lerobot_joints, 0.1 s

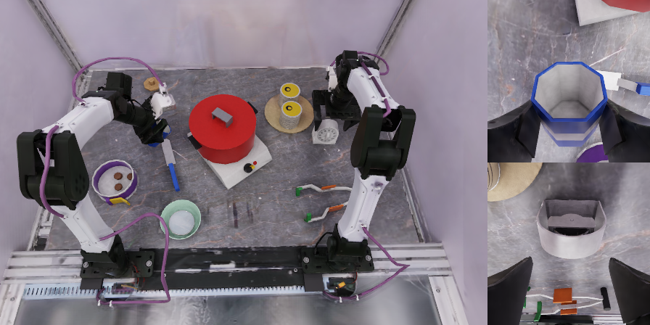R joints -5 120 101 -62 0 -2, 407 -338 96, 16 1 -99, -4 -100 -2, 87. L joints -3 104 76 -40 30 57, 395 221 96, 28 -54 -79, -91 -41 -4, 60. Camera -150 -31 903, 47 -2 -88, -2 -100 1
{"right_j1.pos": -5.1, "right_j2.pos": 119.7, "right_j3.pos": 100.6, "right_j4.pos": -62.4, "right_j5.pos": -0.5, "right_j6.pos": -1.6, "right_grip.pos": 100, "left_j1.pos": -3.1, "left_j2.pos": 104.3, "left_j3.pos": 76.1, "left_j4.pos": -40.2, "left_j5.pos": 30.4, "left_j6.pos": 56.8, "left_grip.pos": 69}

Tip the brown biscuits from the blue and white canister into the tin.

{"right_j1.pos": -5.1, "right_j2.pos": 119.7, "right_j3.pos": 100.6, "right_j4.pos": -62.4, "right_j5.pos": -0.5, "right_j6.pos": -1.6, "right_grip.pos": 100, "left_j1.pos": -2.4, "left_j2.pos": 109.8, "left_j3.pos": 74.7, "left_j4.pos": -14.9, "left_j5.pos": 46.4, "left_j6.pos": 47.0, "left_grip.pos": 22}
